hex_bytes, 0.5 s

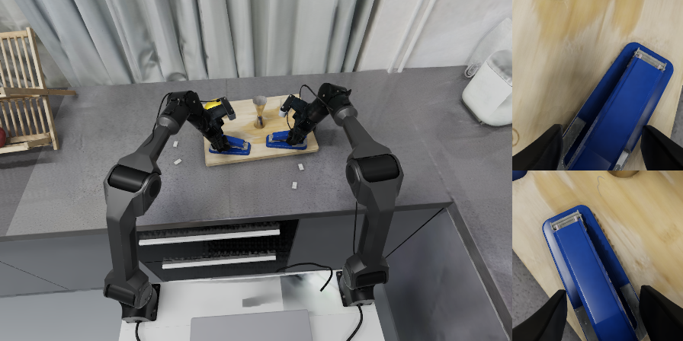R 115 723 627, -36 91 18, 46 0 89, 56. L -112 725 607, 35 92 19, 40 4 -92, 57. Camera 781, -1 83 56, 100 1 0

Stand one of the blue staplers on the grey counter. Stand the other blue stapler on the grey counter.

8018048017F97FE7F49897FD7FD7FE7FE7F9817994
